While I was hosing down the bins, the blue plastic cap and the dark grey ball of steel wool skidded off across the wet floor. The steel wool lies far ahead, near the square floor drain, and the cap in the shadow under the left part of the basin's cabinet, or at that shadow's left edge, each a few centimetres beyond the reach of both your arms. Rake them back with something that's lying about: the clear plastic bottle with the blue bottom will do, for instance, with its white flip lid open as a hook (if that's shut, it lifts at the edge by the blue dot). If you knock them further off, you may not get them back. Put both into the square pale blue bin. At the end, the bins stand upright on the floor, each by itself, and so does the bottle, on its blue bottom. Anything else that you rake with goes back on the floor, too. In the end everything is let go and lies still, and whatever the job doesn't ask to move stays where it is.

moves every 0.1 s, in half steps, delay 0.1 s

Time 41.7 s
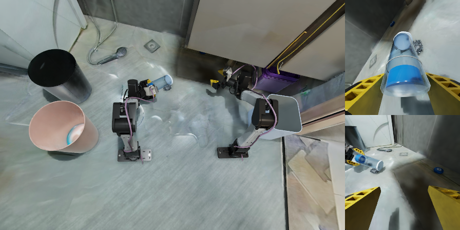C569 R591720406424527560562498579094 L492741390559548565537555425071

L507496482
L507496482
L507496482
L507496486
L504496492
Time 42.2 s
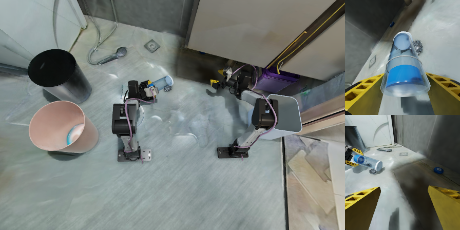C569 R591720406424527560562498579094 L492740389559547565538555425071

L502500496
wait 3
R494500496500496500500 L500484500
R488500493500492500500 L496468504
R477498485500480502500 L498442510500504498490
R465496476502470504500 L501420518500508496490
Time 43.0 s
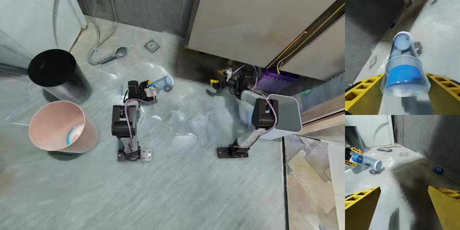C569 R591720406424527559560498580094 L492737388560547565538555425071

R467498478502472502500 L503434518500508496490
R457500468502466504500 L521452511500518494490
R446498461502458504500 L540474504498528490490
R436496455502450504500 L564488505501538486490
R432496453502446506500 L580494510505546482490
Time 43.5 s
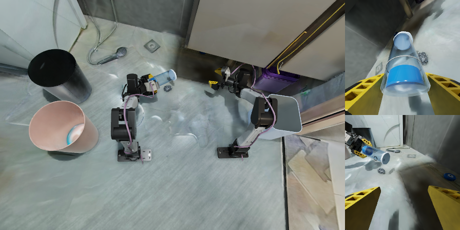C569 R584719403414524544544496589094 L496724392568541561533557425071

R432498447500444506500 L592508506505552480490
R437502443500444506500 L594506507507552478490
R443504443498448506500 L590496508511550477490
R451504446496454506500 L582488508513546479490
R462504450494464506500 L564488507511540483490
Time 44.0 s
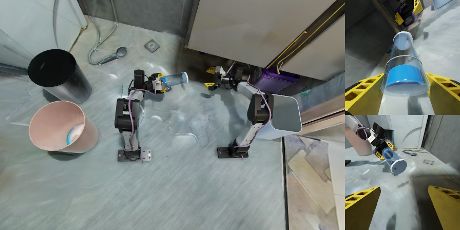C569 R573717398404522518516493598094 L514725393587529539517557419071

R474506457494474506500 L552492504509534484490
R482506461492480506500 L542498504507528486490
R485504469494484506500 L538506504503524488490
R485500475494486506500 L532510504500520490490
R487500477494488506500 L526510505498518492490
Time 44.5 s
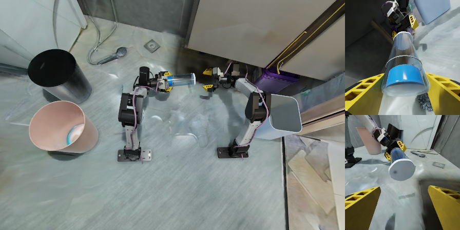C569 R570718395403522508507493600094 L523722393595520525508561421071

R489498479494490506500 L520510505498514494490
R491500482494490506500 L518510507498512496490
R491498484494492506500 L520514507496512496490
R491498484494492506500 L522516507496512496490
R491498484494494506500 L518518507494510496490
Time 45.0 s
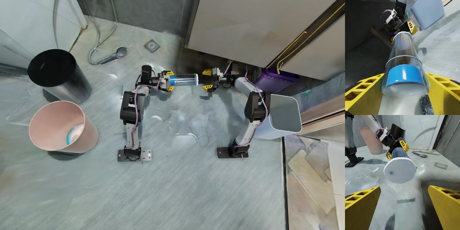C569 R569718394402522505504494600094 L527721393597516518504563422071

R493500486494494506500 L510520504494506498490
R496500492496496504500 L504518506494504498490
R498502494 L502518506494504500490
L502520506494502500490
L502522508492502500490
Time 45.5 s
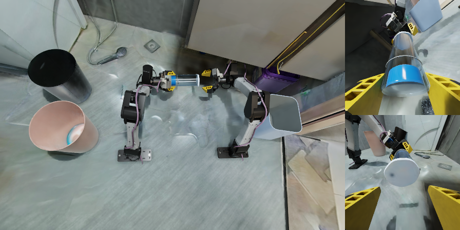C569 R569718392402520502502496600094 L528721393598515516504563422071

L502522506492500502490
L500514504
hold
hold
hold
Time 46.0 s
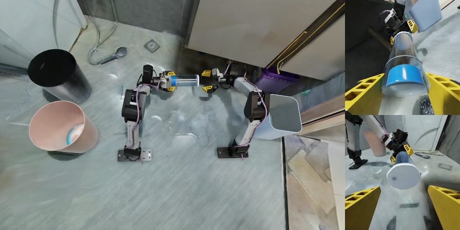C569 R569718392402520502502496600094 L528723394598516516503561420071

hold
hold
hold
hold
hold
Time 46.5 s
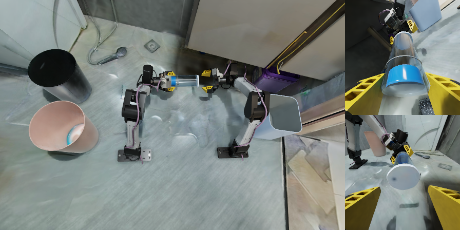C569 R569718392402520502502496600094 L528723393597516516503560420071

R490500502
R482500501
R460502498502498502500
R450506496
R458502500
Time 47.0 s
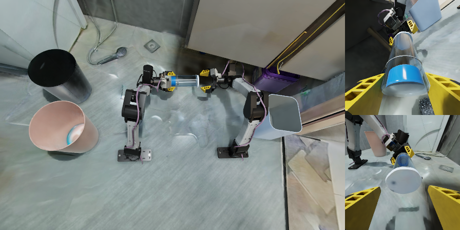C569 R563719391402518500499495600094 L528723393597516516503560420071

R464498506504502500500
R471496511504504500500
R474500509
R476504507
R480504507500506500500
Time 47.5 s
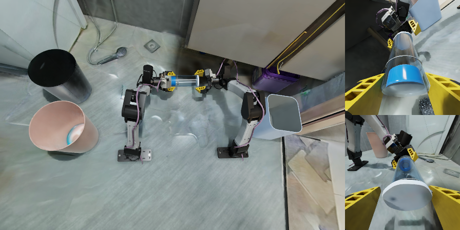C569 R555718391401516498497493600094 L528723393597516516503560420071

R488506507
R490508508
R488506509500504498500
R486508507
R488510507
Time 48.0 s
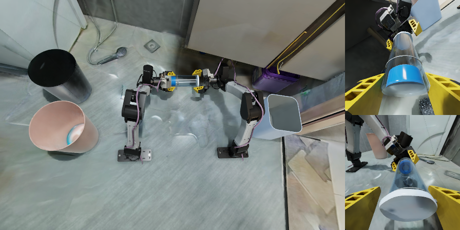C569 R553717390401515497496493600094 L528723393597516516503560420071

R493510512500506498500
R497512512500506498500
R501512512500506496500
R502516510498506496500
R502516510498506496500
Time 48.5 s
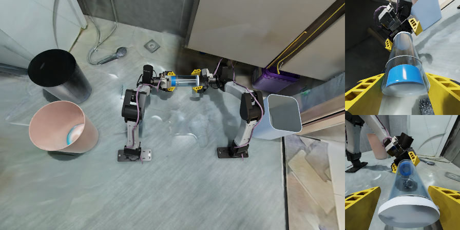C569 R552717391401515498497492600094 L528723393597516516503560420071

R502514508498506496500
R502510506
R502504502
hold
hold
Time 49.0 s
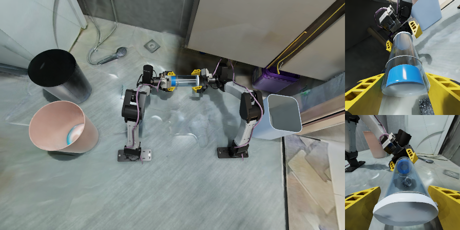C569 R552718392401517500499493600094 L528723393597516516503560420071

hold
hold
hold
hold
R500498500500498502460
R500498500500498502460
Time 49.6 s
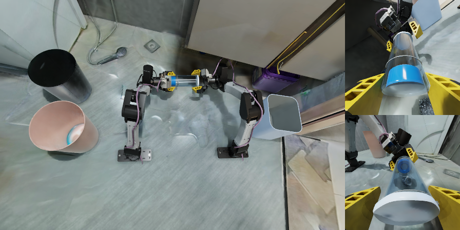C569 R552719392401517501499493600076 L528723393597516516503560420071

R500498500500500502475
R500498498500498502477
R500498498500498502477
R500498498498498500477
L500498500500500500524
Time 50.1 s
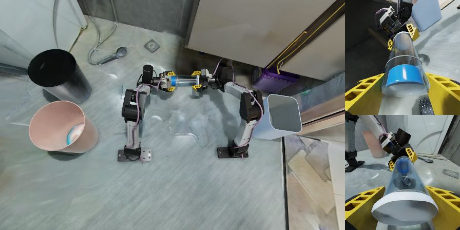C569 R552719392401517501500493600074 L528723393597516516503560420072

L500498500500500500524
L500498500500500500520
R500494500
R498488502506498502490 L500504498
R498488502508498502490
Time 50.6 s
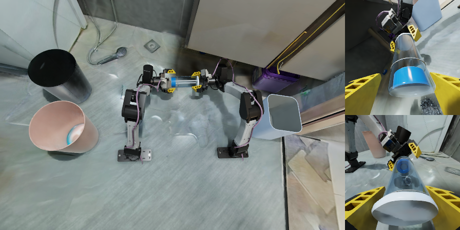C569 R552720391402518500499496600074 L528723394597516516503561421093

R512488505506500502490 L486504497
R526488507506502502490 L470506497
R543490516504510502490 L444508493
R561490527504518502490 L420508492496498500500
R553492525502518500490 L428504489
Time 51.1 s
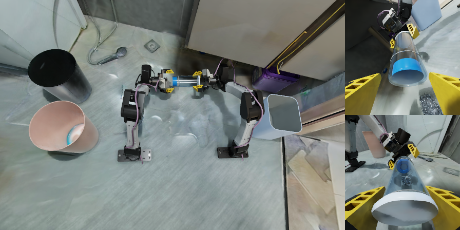C569 R557720394401517503502494600074 L521724395597516518504561421093

R552492533502528500490 L433498479488494499500
R550488544502538500490 L439498469482490499500
R555488559502548500490 L440496463472480501500
R561478573506554500490 L442496463466472500500
R568470583508560500490 L446496465462464502500
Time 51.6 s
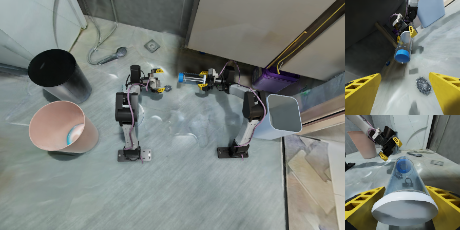C569 R568724402405518524525499597074 L507720391594519528514555417093

R570470585508562500490 L447498469458460502500
R568474583508564500490 L445502475456458502500
R570476583508564500490 L443506477454456502500
R574480584506564500490 L441510475452456502500
R578484584506566502490 L441514473452456502500
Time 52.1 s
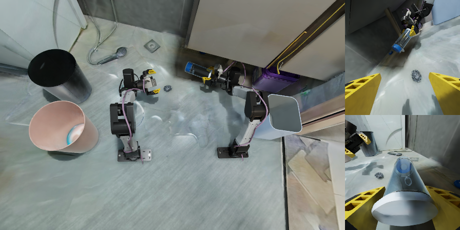C569 R578724414416519551551498586074 L498715387586526544532541415093

R580490584504566502490 L441514473452454502500
R582494586504568502490 L441518471450454502500
R584500586504568502490 L442520467450454502500
R586498588504568502490 L440522467450454500500
R590486590508570502490 L440524465450454500500
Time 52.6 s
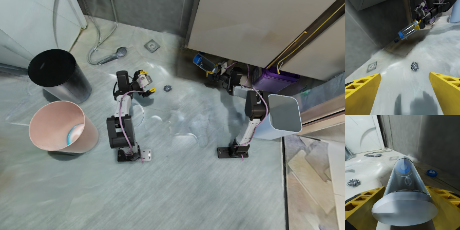C569 R589727426437522575576500564074 L487711384571538559553525419093

R592478591510570500490 L440524465450454500500
R590474590512568501490 L440520465450454500500
R588478590512566501490 L440514467452454502500
R574484590510556502490 L441506469456456502500
R560492589508546502490 L443504469458458502500
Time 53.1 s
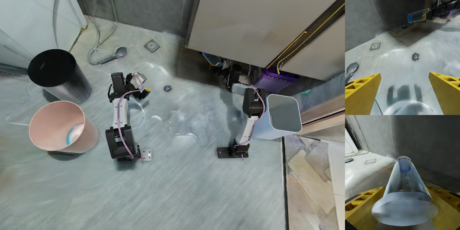C569 R601728444466521592594499535074 L476710379553554565575507434093

R544496588508536502490 L453510472464466500500
R532498580506528502490 L465514476472474501500
R525496563506522502490 L477516481478482499500
R522492551506520502490 L485514487484488499500
R518488543506518502490 L488508493490492500500
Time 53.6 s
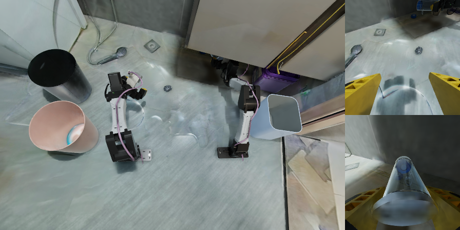C569 R604731457474521594596499526074 L471711376544563564582500443093

R516484541508516502490 L490504496494494500500
R512484535508514502490 L492504496496496500500
R511484531508514502490 L492504498
R511484525508514500490 L494502498
R511482523508514500490
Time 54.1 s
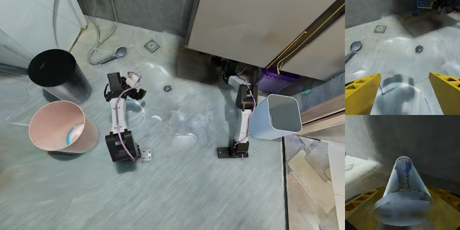C569 R605732462476522595597499524074 L470711375543564563583499444093

R509480522510512500490
R509480526510512502490
R509480522510512502490
R509480516510512502490
R510478510508512500490
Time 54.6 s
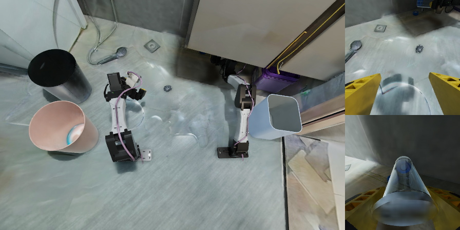C569 R605733464477522595597499524074 L470711375543564563583498445093

R508474510510512500490
R510472510510512500490
R508472510512512501490
R508474508512510503490
R506478506510506502490
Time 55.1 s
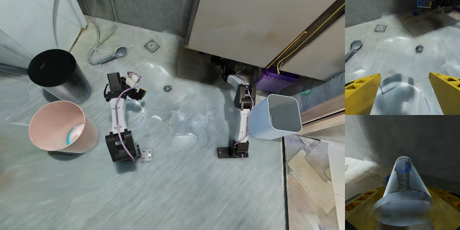C569 R605732465480521596598499521074 L470711375543564563583498445093

R506482504508504500490
R504490502
R502496500
hold
hold
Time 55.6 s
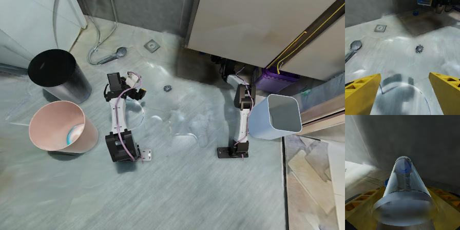C569 R606730465482517597598498518074 L470711375543564563583498445093

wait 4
R500504500
hold
hold
R502512504
R504520506
R507540516498498500490
R511552523
R511554523
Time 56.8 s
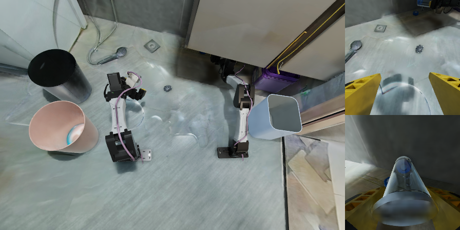C569 R606737468482519596598499519074 L470711375543564563583499445093

R509552516498496500490
R502534508
R496514504504494500490
R478502499504492500490
R462502494504488500490
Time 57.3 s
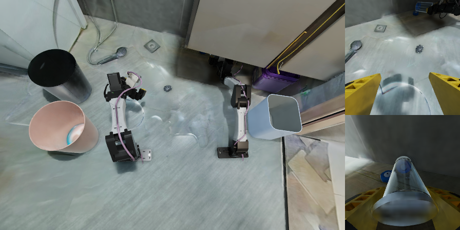C569 R605743469480520596598499520074 L470711375543564563583499445093

R452500490502482498490
R441500485502476498490
R433502481502470498490
R433504477500468498490
R433506473500464498490
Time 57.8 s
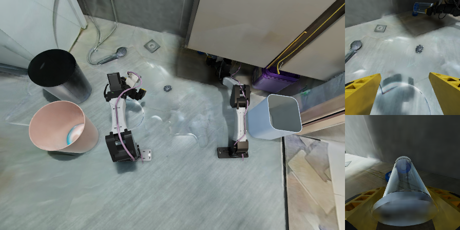C569 R597743467469518594595499531074 L470711375543564563583499445093

R433508469498462498490
R430508463498458496490
R428508458498456496490
R424508452498454496490
R424506448496454498490
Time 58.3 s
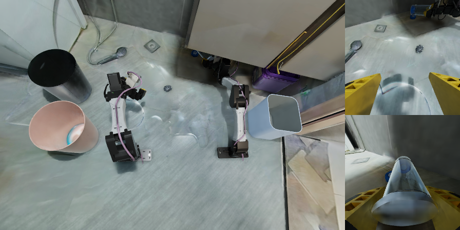C569 R587743463450517585586498551074 L470711375543564563583499445093

R425504444496454498490
R427500442496452498490
R429496439498452496490
R431494433496450496490
R433494429496450498490
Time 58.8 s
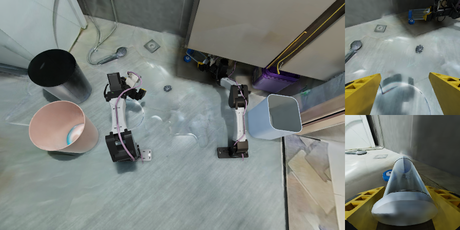C569 R577745455431517571571496570074 L470711375543564563583499445093

R434492423494450498490
R436490419492448498490
R438488415492448498490
R444488413492448498490
R452488416492452498490
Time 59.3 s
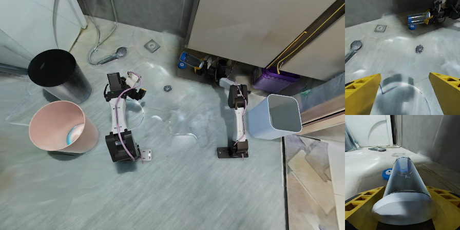C569 R567746445415517550550495586074 L470711375543564563583499445093

R463486428492460498490
R469486434492466498490
R475486441492470500490
R479486445490474500490
R478486449490476500490
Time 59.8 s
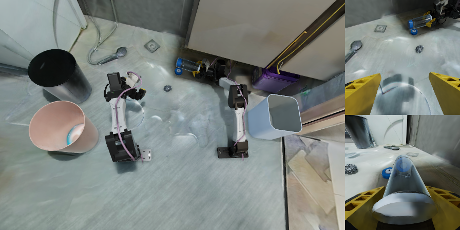C569 R563746437408518535534494594074 L470711375543564563583499445093

R482484451490478500490
R484484457490482500490
R484484457490482500490
R484484457490482500490
R486484459490482500490
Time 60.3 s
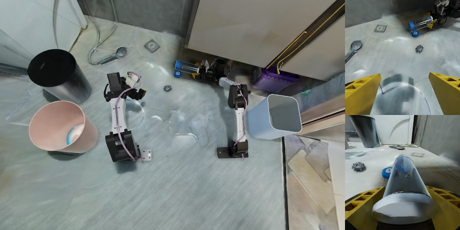C569 R562746434406519529529493596074 L470711375543564563583499445093

R486484463490484502490
R490484467490486502490
R489484471490490502490
R491482474490490502490
R491482476490492500490
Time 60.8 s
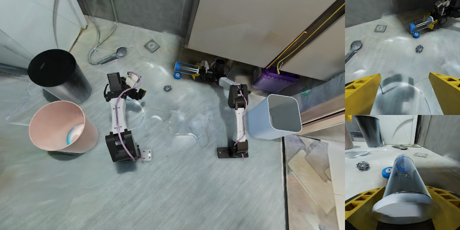C569 R561746432405519525525495597073 L470711375543564563583499445093

R491484478490492500490
R495486484494494500490
R498488492
R502494498
R504496502
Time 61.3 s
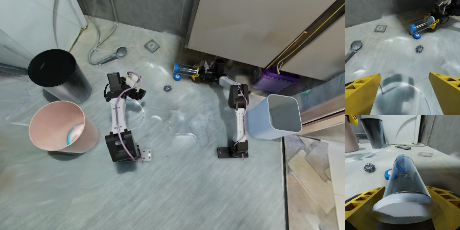C569 R560744429404520521521498598073 L470711375543564563583499445093

R504498504
R504498504
R504498504
R504498504
R504498504
R502498502
R502482504
R504466504
R506428508
R507392512
R510378502502500502490
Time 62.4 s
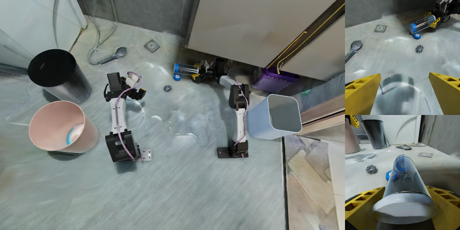C569 R560739429404521521521500598073 L470711375543564563583499445093

R515382487500498502490
R516428453490494502490
R516476427482490499490
R511516438480492499490
R507532434480490497490
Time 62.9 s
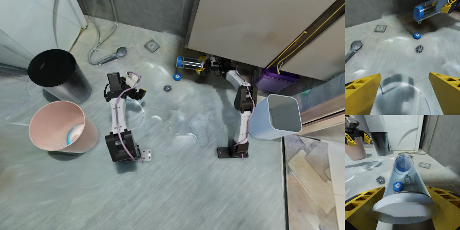C569 R562720422404520517518500598073 L470711375543564563583499445093

R509532428482490497490
R510522426484490497490
R510506420486490495490
R510498418488490495490
R508504412486488493490
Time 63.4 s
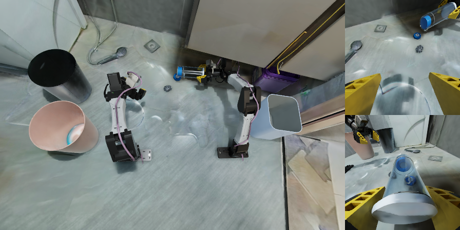C569 R564723409404525511514508599073 L470711375543564563583499445093

R509508406486488491490
R507512402484488489490
R509514396483490487490
R508514426484492489490
R506514426487494487490
